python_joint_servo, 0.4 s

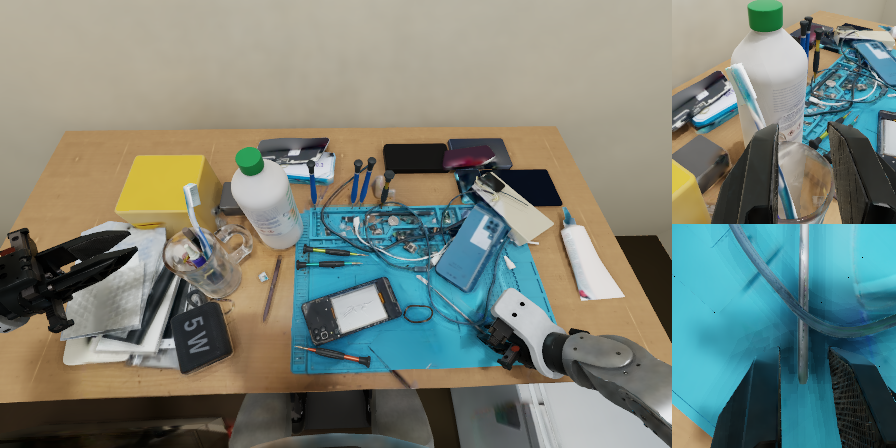R joints 24 -73 11 -13 35 19 25, 143 -258 12, 32 30 -90, 67 -74 -1, 18. L joints 11 50 38 -8 -44 15 -78, 224 223 221, 56 -81 -16, -82 -57 1, 20. Camera 100 1 501, 46 -3 -89, -3 -100 2
right.servo_j([0.420, -1.266, 0.190, -0.225, 0.619, 0.334, 0.429])
right.gripper.move(0.018)
left.servo_j([0.201, 0.864, 0.656, -0.140, -0.768, 0.266, -1.356])
left.gripper.move(0.020)

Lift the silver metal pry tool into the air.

right.servo_j([0.420, -1.264, 0.194, -0.221, 0.612, 0.325, 0.431])
